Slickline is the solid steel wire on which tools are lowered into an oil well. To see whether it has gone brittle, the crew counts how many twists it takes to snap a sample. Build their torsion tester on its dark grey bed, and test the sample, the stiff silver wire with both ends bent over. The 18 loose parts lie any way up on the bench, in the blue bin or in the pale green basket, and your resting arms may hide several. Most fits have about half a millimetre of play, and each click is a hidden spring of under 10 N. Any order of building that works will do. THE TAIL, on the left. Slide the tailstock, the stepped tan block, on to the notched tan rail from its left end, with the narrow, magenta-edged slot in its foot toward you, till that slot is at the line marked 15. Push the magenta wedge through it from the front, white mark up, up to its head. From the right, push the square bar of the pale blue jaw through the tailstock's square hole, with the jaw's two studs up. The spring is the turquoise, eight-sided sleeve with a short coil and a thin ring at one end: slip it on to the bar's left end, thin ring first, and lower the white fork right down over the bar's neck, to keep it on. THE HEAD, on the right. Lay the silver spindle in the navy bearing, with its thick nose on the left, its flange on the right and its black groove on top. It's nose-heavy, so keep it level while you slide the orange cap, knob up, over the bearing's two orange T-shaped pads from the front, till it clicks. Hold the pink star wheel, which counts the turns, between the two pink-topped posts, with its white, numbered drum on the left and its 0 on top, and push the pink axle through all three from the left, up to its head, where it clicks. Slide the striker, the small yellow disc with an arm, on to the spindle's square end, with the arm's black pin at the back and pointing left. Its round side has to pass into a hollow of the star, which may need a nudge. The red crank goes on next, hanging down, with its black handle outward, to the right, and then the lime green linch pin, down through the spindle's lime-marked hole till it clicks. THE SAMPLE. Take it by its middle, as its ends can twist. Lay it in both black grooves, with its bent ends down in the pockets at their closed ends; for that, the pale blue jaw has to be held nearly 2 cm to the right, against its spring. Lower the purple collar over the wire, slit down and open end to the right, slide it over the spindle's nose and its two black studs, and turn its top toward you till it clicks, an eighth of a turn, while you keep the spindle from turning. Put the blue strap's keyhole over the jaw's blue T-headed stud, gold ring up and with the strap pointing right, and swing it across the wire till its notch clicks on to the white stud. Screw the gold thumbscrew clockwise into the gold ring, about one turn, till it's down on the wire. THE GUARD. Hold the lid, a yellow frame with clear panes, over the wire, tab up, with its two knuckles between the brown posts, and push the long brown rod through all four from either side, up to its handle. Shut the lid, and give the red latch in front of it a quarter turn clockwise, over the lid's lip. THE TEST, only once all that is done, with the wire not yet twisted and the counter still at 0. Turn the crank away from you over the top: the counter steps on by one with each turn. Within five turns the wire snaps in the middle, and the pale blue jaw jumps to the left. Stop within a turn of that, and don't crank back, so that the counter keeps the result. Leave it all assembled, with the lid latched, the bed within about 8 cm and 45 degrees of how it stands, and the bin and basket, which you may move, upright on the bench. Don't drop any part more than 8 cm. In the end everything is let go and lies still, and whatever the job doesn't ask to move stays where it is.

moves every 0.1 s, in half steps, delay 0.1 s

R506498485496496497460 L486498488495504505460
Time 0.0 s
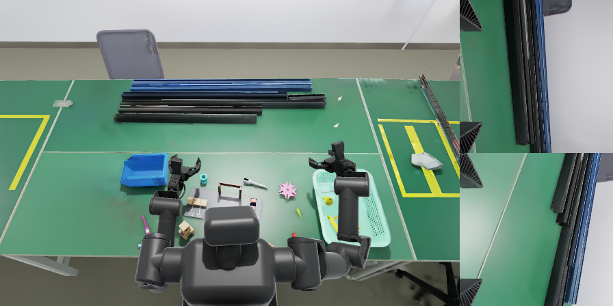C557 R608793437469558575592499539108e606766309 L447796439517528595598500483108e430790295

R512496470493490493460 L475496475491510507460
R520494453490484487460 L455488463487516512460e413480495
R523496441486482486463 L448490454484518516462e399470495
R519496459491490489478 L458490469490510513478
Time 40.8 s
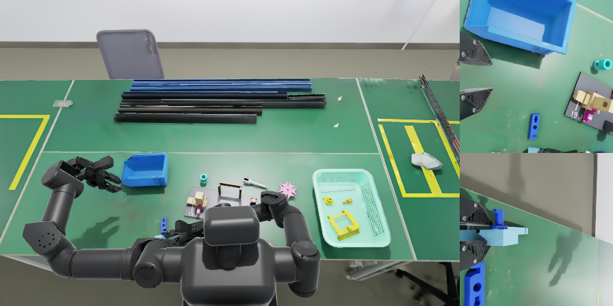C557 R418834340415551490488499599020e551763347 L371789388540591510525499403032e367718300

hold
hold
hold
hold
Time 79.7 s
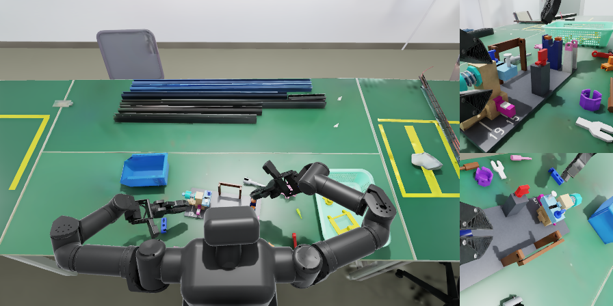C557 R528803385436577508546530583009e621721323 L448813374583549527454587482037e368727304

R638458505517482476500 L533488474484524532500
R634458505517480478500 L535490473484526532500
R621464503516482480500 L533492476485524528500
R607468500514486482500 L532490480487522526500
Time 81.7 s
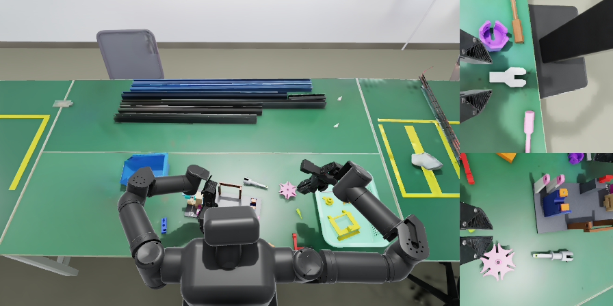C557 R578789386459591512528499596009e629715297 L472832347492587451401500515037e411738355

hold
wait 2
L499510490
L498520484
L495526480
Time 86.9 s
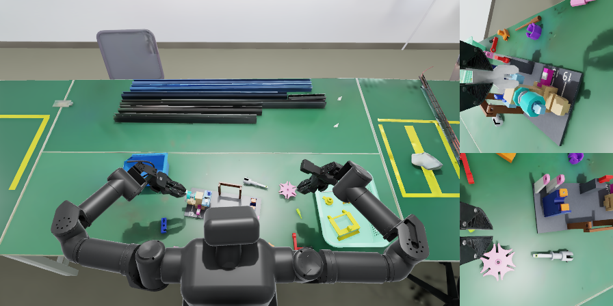C557 R578789386459591512528499596009e629715297 L445797384574567492496516599017e371726314

L474508534517520476490
L480510531516516480490
L485510526512514484490
L492516519509508489490e520518532
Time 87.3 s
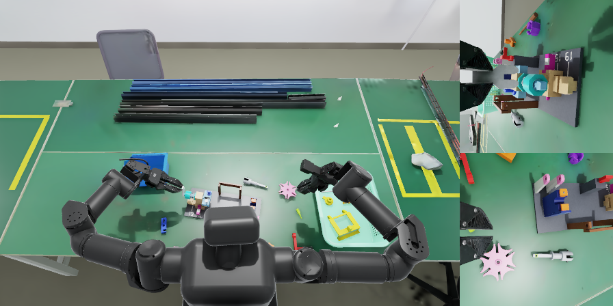C557 R578789386459591512528499596009e629715297 L441798390582555487513504599017e374732319

L498524514505504493490e518514528
L497518506
L501502504
L500496502
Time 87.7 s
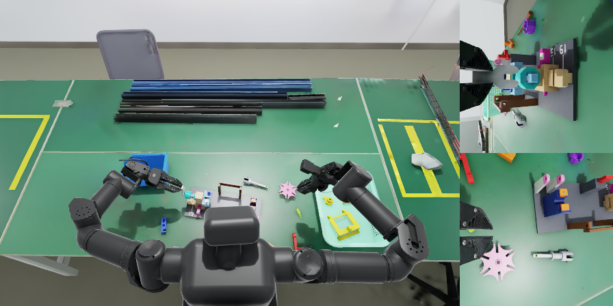C557 R578789386459591512528499596009e629715297 L440801392584552486516500599017e377735323

L502496502
L502496502
L502498502
L500498502
hold
L500500502500500498490
L500500500501500496490
L500504498
L500506500
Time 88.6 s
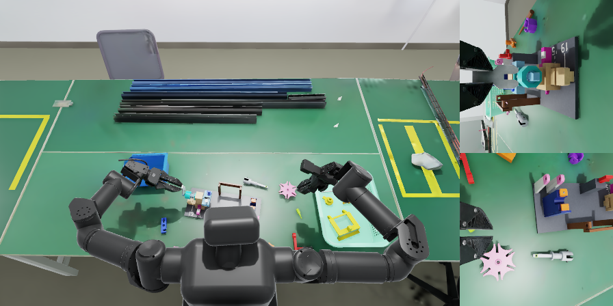C557 R578789386459591512528499596009e629715297 L440801392585551487516499599017e377735324

L500508502
L502510500
L500510498
L500510498
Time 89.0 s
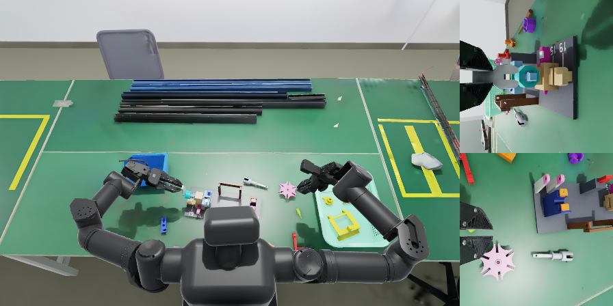C557 R578789386459591512528499596009e629715297 L440802393585551487516499599017e378736324

L500510498
L502510500
L502510500
L502510498
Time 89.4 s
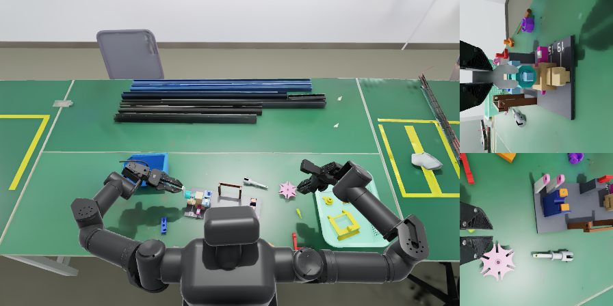C557 R578789386459591512528499596009e629715297 L440804393585551487516499599017e378737324

L500510498
L500510498e503496508
L500512498e503494510
L500510500
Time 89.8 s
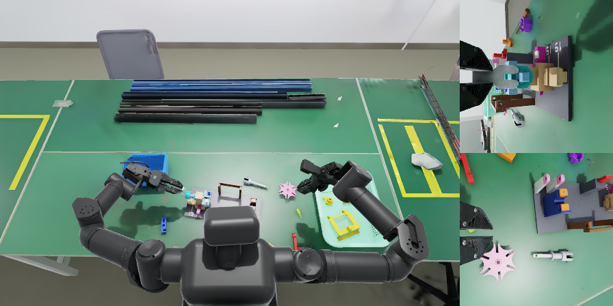C557 R578789386459591512528499596009e629715297 L440806392585551487516499599017e379737325

L500508502
L500506502
L500508500
L500510498
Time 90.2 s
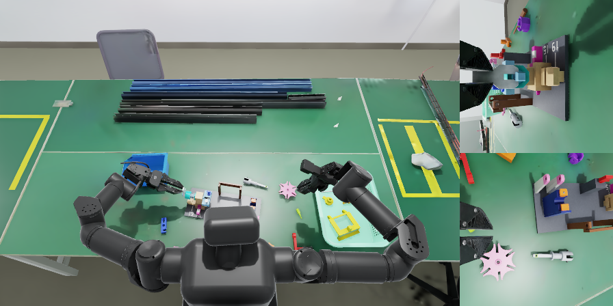C557 R578789386459591512528499596009e629715297 L440807392585551487516499599017e379737326

L500510498
L500510500
L500510500
L500510498
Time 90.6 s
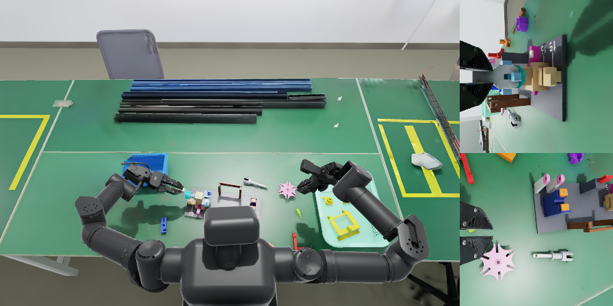C557 R578789386459591512528499596009e629715297 L440809393585551487516499599017e380738327

L500510498
L500510498
L500510498
L500510498
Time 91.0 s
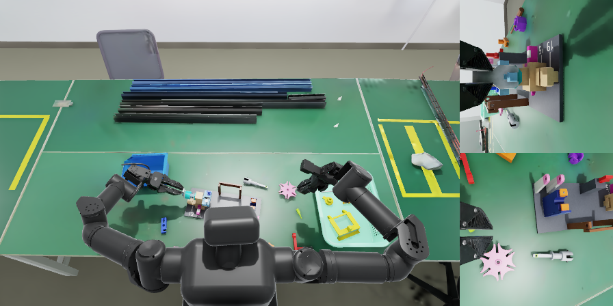C557 R578789386459591512528499596009e629715297 L440810392585551487516499599017e380739327

L500508498
L500504500
hold
hold
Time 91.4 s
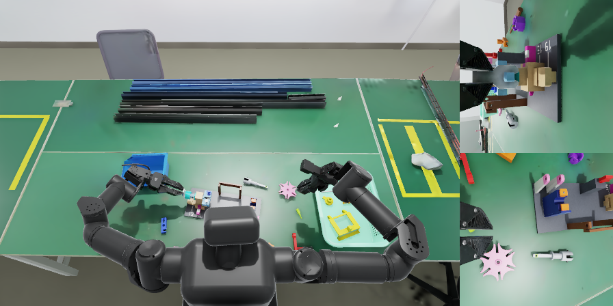C557 R578789386459591512528499596009e629715297 L440811392585551487516499599017e381739327

hold
L500500498500500500520
L500500498498500500520
L500500498498500500517
L500500500500500500507
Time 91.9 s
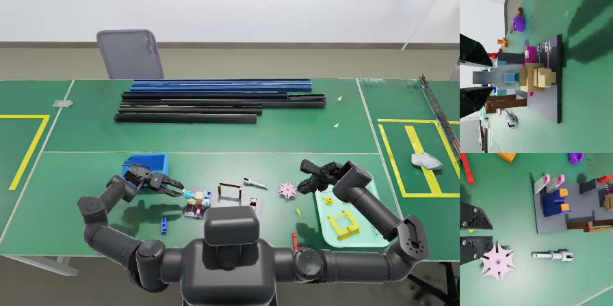C557 R578789386459591512528499596009e629715297 L440811392585551486516500599031e381739327

hold
hold
hold
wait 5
R496510486502502504537 L482490502
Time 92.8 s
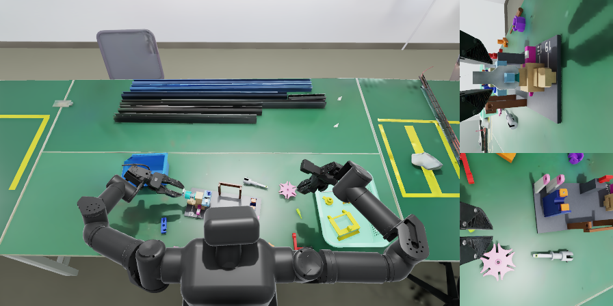C557 R578789386459591512528499596009e629715296 L440811392585551487516500599035e381739327

R492520471505504509537 L465478507
R489540443508508517528 L449468513505490495500
R485550429511512521511 L445464513509482489500
R481568402511518527500 L454476504508474483500
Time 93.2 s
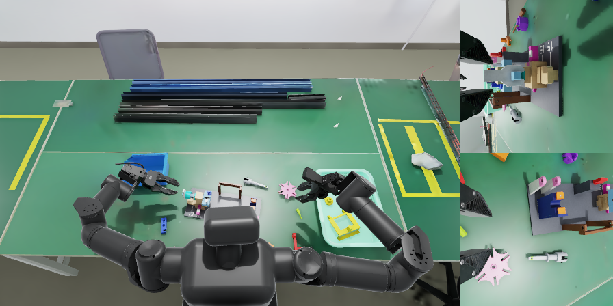C557 R576795378451585522533495594045e629716283 L432805394588548493510496599035e378738324

R476578388516520532500 L470486500509468477500
R476588372515522536500 L481494492509464475500
R473590368515522536500e460522392 L485498490507462475500
R477592370513522537500e461538416 L488500487505464473500
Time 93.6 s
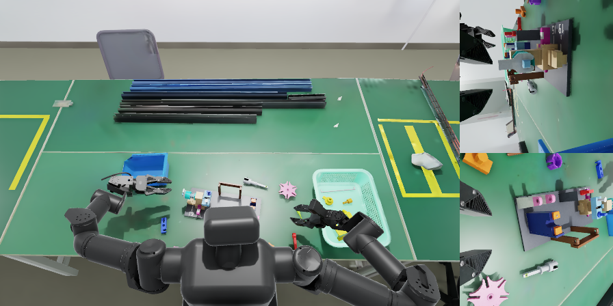C557 R571807360439569539545490589046e625718263 L427802396593533517486489598035e375738316

R475588380515522536500 L490500487505464473500
R478582392514520532500 L490502487503466477500
R477576398514518530500 L490502487501470478500
R479564418513516526500 L493502489501472480500
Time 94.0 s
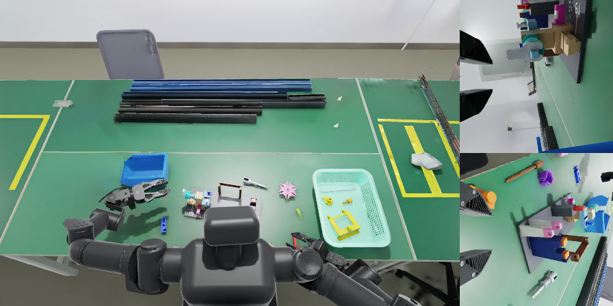C557 R567823336431547555559492581046e617729250 L425800396589515542459489591035e373739309

R481558434511514523500 L495502489500474482500e499502490
R482548454510512519500 L495500491500478484500e499502494
R483542462510512515500e433584480 L495500493500480484500
R482532482507508511500 L496498497500478482500
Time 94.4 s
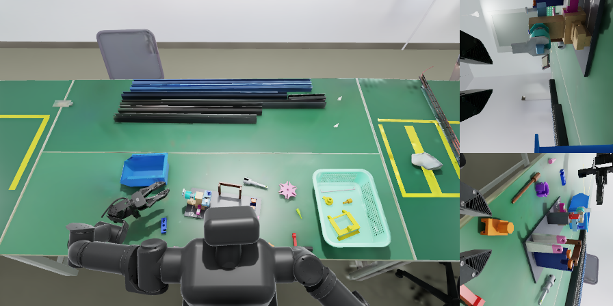C557 R563833322430532564567496574046e606746244 L423800395581504558442495581035e372740306

R480526499505506507500 L497502492498476482500
R487512510504502503500 L493496493494464472500
R493506505 L489494491493452465500
L490498487491452461500
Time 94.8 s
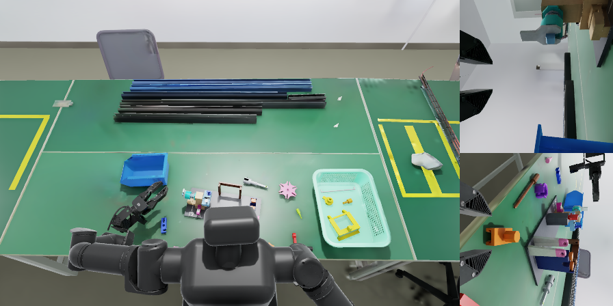C557 R560838321431527567569497572046e599755243 L420798396564492576424506565035e373743304

L492498487489456461500
L491496491487456461500
L493496489487458461500
L491496491483458460500
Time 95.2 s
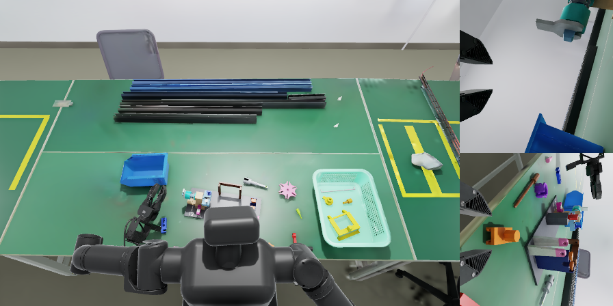C557 R560838321431527567569497572046e599755243 L416797395531485594412533534035e374747301

L489494491481456458500
L489488493478456454500
L489490493474456453500
L487488496472458451500e498500486
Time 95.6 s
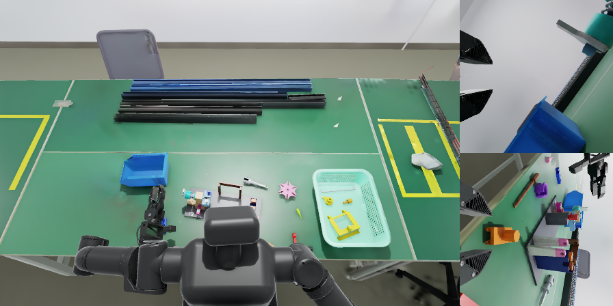C557 R560838321431527567569497572046e599755243 L413796393495497600421561498035e375750301

L487486496469460449500e496494488
L483486494465462448500
L487484496465466448500
L490480499465472450500
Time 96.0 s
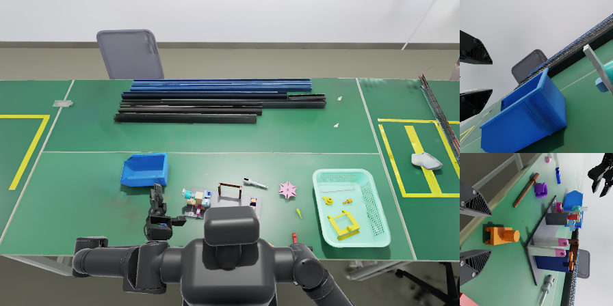C557 R560838321431527567569497572046e599755243 L409796392470529591453578460035e374747300

L488478502465474450500
L490476501470480457500
L495474505477486465500
L497476504482492472500
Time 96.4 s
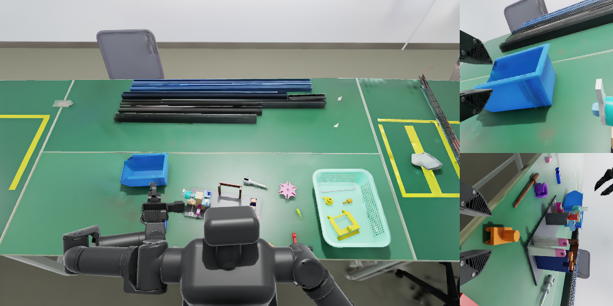C557 R560838321431527567569497572046e599755243 L406796390470561573488574433035e370737301

L497474506487494475500
L495476507487494479500
L495478507490496481500
L493476511490496481500
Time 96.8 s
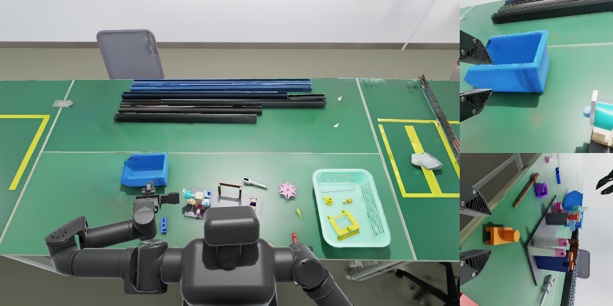C557 R560838321431527567569497572046e599755243 L405795389479576562504564423035e368724299

L491478509485496478500
L483476510476494469500
L477474509469494460500
L471472512466496454500
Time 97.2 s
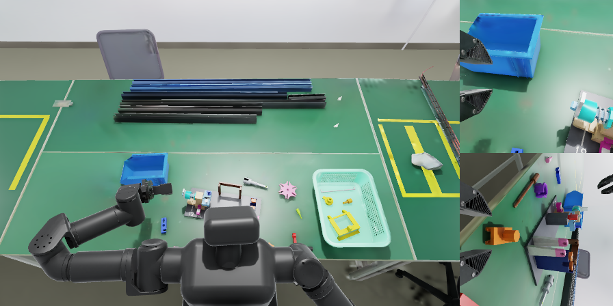C557 R560838321431527567569497572046e599755243 L406794388496589546517546413035e367713295

L469476510464498452500
L471482510469500460500
L477488509476502467500
L486494504481502474500
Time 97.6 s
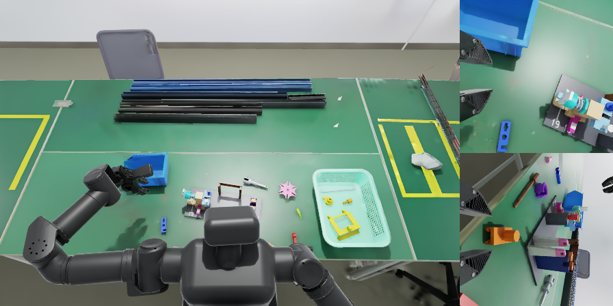C557 R560838321431527567569497572046e599755243 L402790388526594522526515405035e367710293

L489494505485502478500
L495496505490502483500
L495496505492500487500
L498496502495500493500
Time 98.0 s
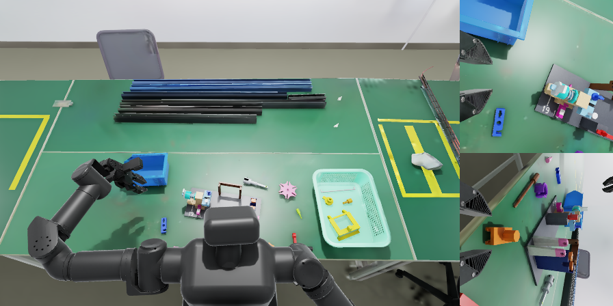C557 R560838321431527567569497572046e599755243 L400790388539591511525501403035e367714297

L499498504
hold
hold
hold
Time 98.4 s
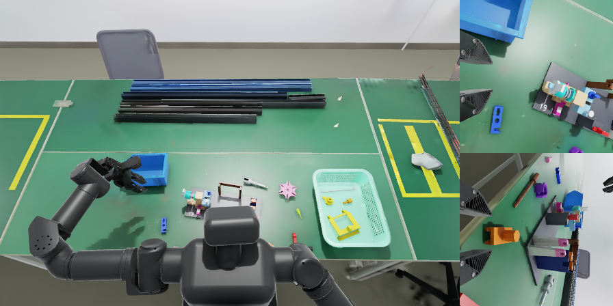C557 R560838321431527567569497572046e599755243 L400789388541591510525499403035e367715298

R488500514500498500500
R477500525500496500500
R483498522
R486502518
R484506516
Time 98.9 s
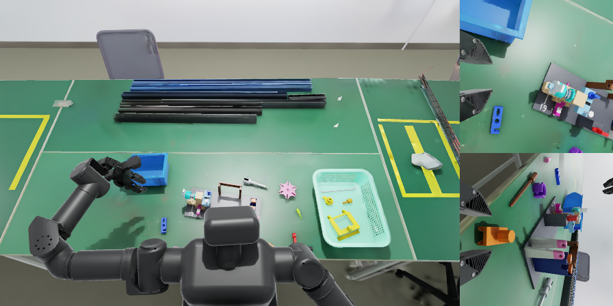C557 R556838324430527566568497574046e599756244 L400789388541591510525499403035e367715298

R482504518
R486504516
R491502509
R493500509
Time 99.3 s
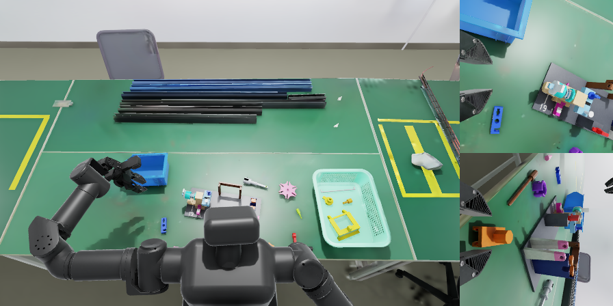C557 R554839327430527566567497574046e598757244 L400789388541591510525499403035e367715298

R491502509
R489504511
R493502507
R497502504
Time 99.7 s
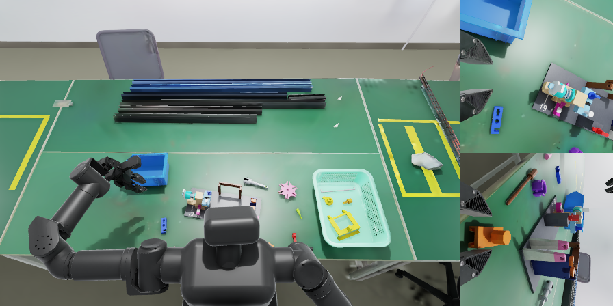C557 R552840328430527566567497574046e598758245 L400789388541591510525499403035e367715298

R500504502
R500506502
R500506500
R500502500500500500460
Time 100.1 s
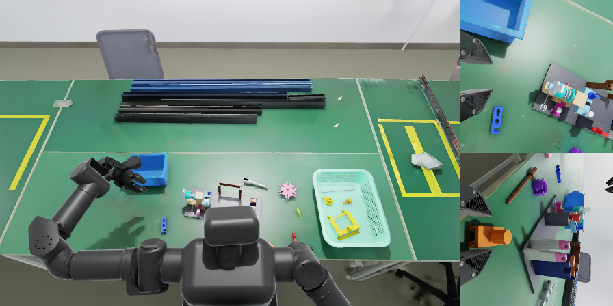C557 R552840329430527566568497574046e597759245 L400789388541591510525499403035e367715298

R500500500500500500460
R500500500500500500463
R500500500500500500472
R500500500500500500472
